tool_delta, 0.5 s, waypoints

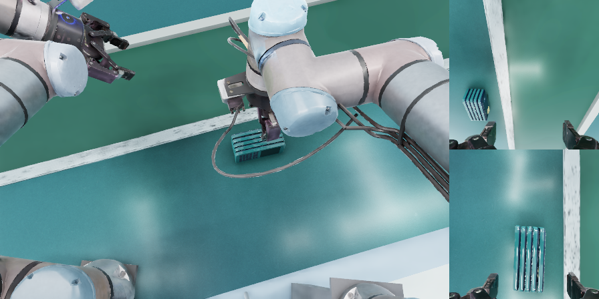R 62 600 319, 0 100 0, -26 0 97, 82. L -228 512 429, 62 77 17, -26 -1 96, 81. Camera 765, -3 92 38, 100 3 0

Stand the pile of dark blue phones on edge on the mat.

R500499503501500500500 L500500500500499500499
